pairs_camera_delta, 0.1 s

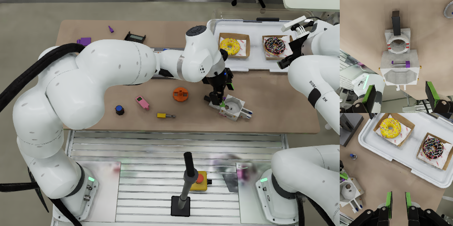R 421 -188 987, -11 0 99, 89 -45 10, 27. L 232 -62 1087, 43 58 69, 46 -80 38, 87. Camera 1051, 0 -42 -91

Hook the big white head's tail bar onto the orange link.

R: rotation rx=+0.0 ry=+0.1 rz=+0.1 grip=-1 | L: position x=+8 y=+11 z=+14 rotation rx=+0.0 ry=+1.0 rz=-0.4 grip=+1
